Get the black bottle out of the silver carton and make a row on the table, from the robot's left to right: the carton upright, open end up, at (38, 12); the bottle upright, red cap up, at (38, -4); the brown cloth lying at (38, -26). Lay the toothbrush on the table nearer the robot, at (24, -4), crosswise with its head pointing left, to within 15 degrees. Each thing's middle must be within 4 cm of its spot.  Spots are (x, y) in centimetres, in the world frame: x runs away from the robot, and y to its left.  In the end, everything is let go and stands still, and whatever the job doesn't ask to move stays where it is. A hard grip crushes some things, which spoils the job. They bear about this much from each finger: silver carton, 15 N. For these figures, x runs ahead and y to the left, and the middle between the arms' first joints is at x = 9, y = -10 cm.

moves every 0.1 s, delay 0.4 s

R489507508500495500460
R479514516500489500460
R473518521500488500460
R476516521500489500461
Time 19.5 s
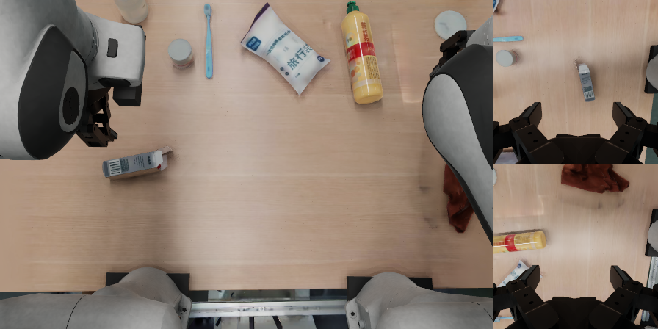C580 R568648303500600500501500400085e570565185 L447650304499600499497499400085e444565186

R476513520500489500471
R475514519500489500480
R475515520500489501490
R476515520500489501500
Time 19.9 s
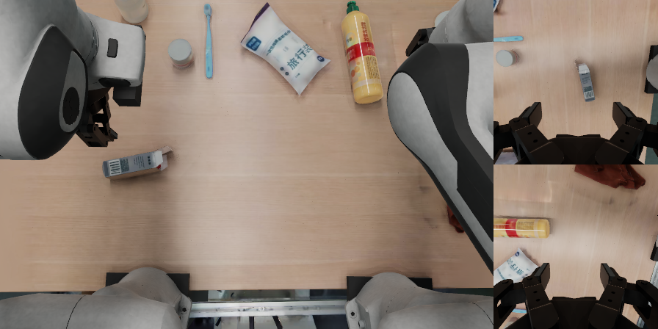C580 R560653309501600500516500401057e571561193 L447650304499600499497499400085e444565186

R476514519499489500500
R475515519499489500500
R476515521500488500500
R477515520501489500500
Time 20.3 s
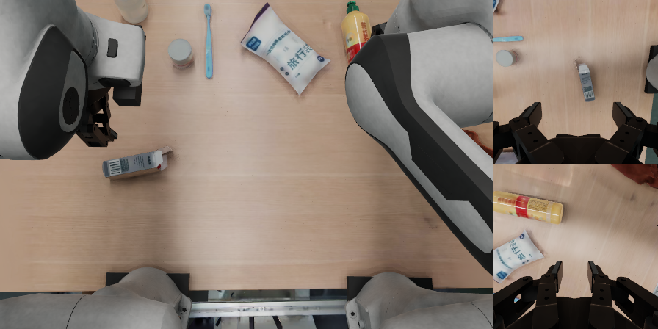C580 R550659317500600501533500405032e571558205 L447650304499600499497499400085e444565186

R476515519500489500500
R476515519500488500500
R477514520500489500500
R477515520500489500500
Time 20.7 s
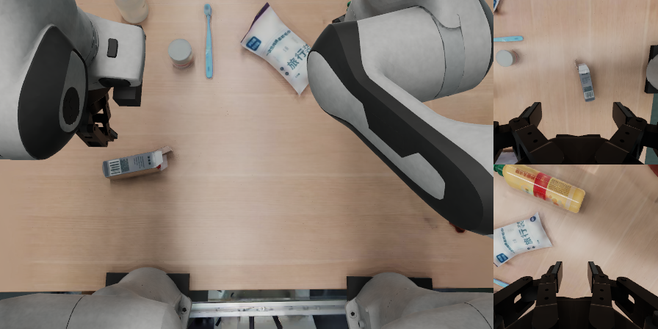C580 R539666324500600500549500413032e568556218 L447650304499600499497499400085e444565186

R476515520500488500500
R477515520500489500500
R477515520500489500500
R476515520500488500500
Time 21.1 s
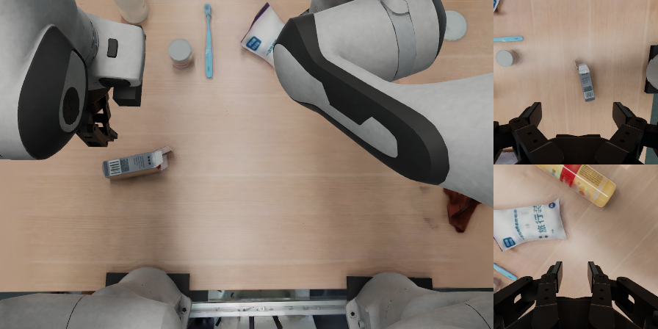C580 R528672331500600500563500423032e565557231 L447650304499600499497499400085e444565186

R476514519500489500500
R477515520500489499500
R477515520501488499500
R476515520500489500500
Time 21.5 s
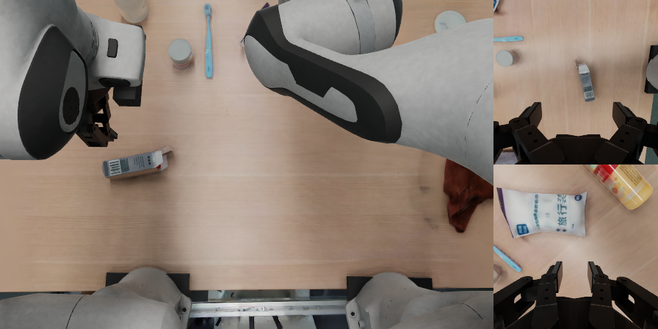C580 R518679339500600500576500435032e561560243 L447650304499600499497499400085e444565186

R476516519500489500500
R477515521500488500500
R477514519500489500500
R476515519500489500500
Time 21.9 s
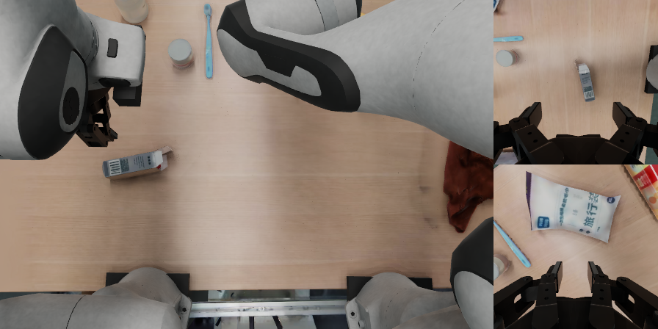C580 R508685346500600500586500450032e557565254 L447650304499600499497499400085e444565186

R476515520500488499500
R476515519500489500500
R476515519500489500500
R478514519500488500500
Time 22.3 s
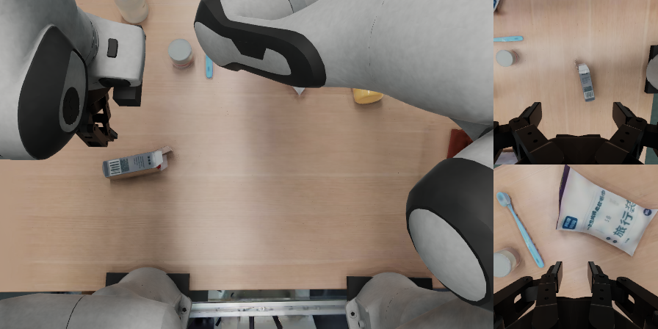C580 R497692353500600500594500465032e552571265 L447650304499600499497499400085e444565186

R478513518499490499500
R486508512499494499500
R490506510500495500500
R491506508500494500500
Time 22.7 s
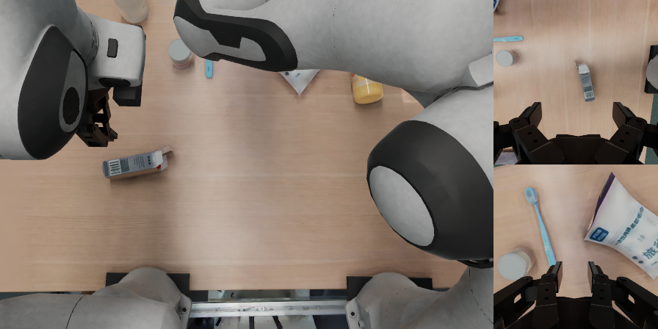C580 R487698361500600501598501483032e547579274 L447650304499600499497499400085e444565186

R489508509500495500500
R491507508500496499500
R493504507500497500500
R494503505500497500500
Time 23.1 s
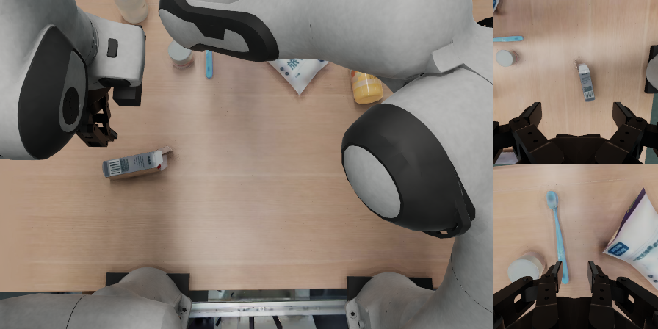C580 R481702365500600500600500493032e544586279 L447650304499600499497499400085e444565186

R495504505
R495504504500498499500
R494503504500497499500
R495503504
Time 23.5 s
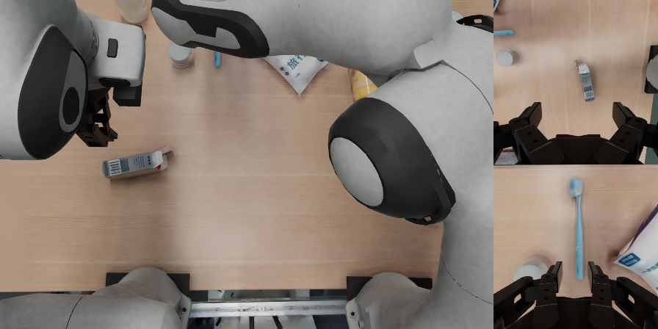C580 R477704368500600500600500499032e542590282 L447650304499600499497499400085e444565186

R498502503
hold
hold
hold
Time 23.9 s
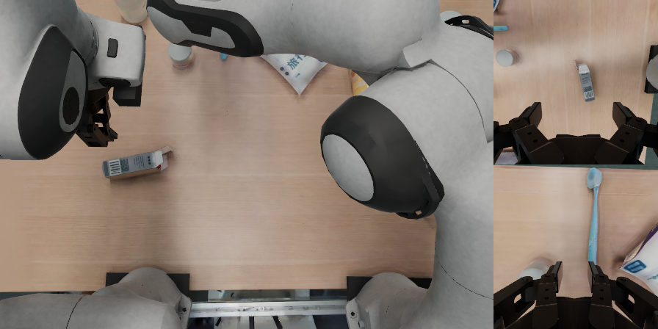C580 R475706369500600500600500503032e541593283 L447650304499600499497499400085e444565186

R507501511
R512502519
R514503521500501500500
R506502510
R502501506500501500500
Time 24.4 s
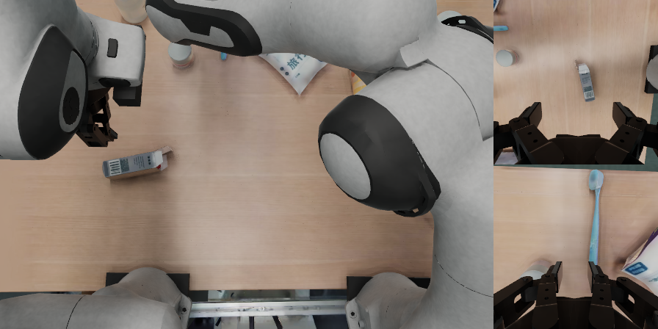C580 R475706370500600500600500503032e541594284 L447650304499600499497499400085e444565186

R504500508
R508502511
R506502508
R502501505
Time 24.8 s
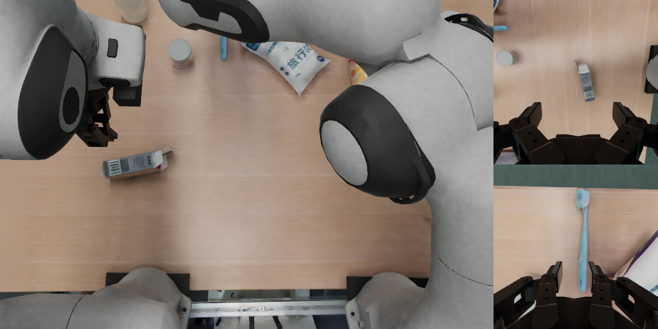C580 R479707377500600500600500502032e542597286 L447650304499600499497499400085e444565186

R502500505499501501500
R503501506
R504501507
R502501504
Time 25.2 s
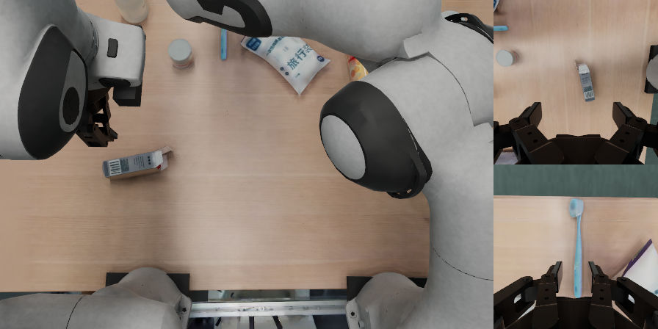C580 R482707380501600500600499501032e542599288 L447650304499600499497499400085e444565186

hold
hold
hold
hold
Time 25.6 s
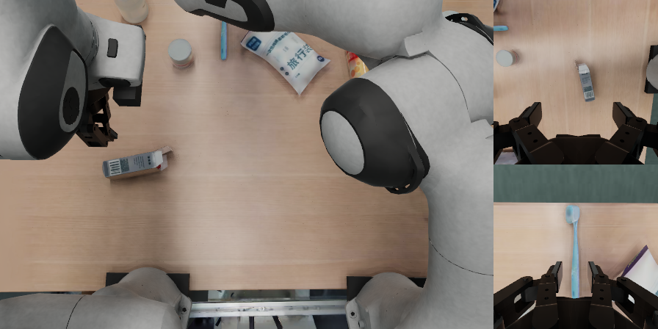C580 R483707383500600500600500500032e543601289 L447650304499600499497499400085e444565186

R499503500
R500506500
R500507501
R499507501
R499506501
R499506501
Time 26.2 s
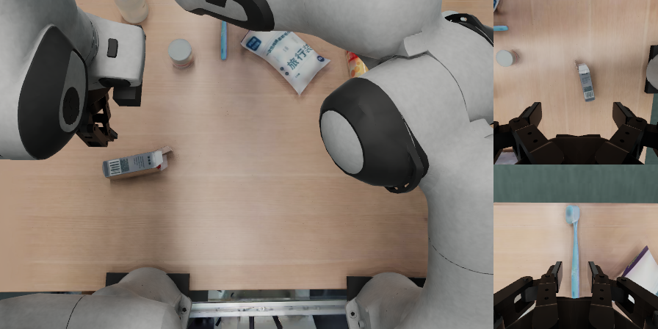C580 R483708383500600499600500500032e543601289 L447650304499600499497499400085e444565186

R500506501
R500506501
R500506501
R500507501
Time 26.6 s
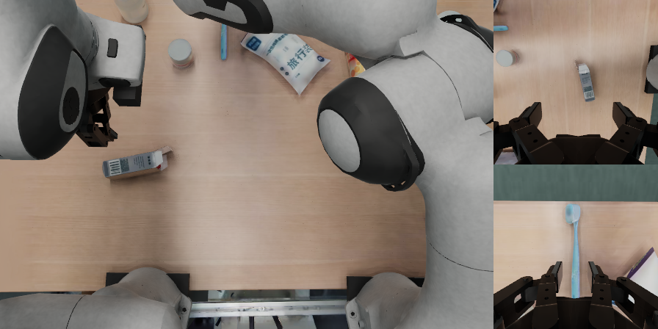C580 R483711383500600499600500500032e542602290 L447650304499600499497499400085e444565186

R500507502
R500506502
R500506501
R500506501
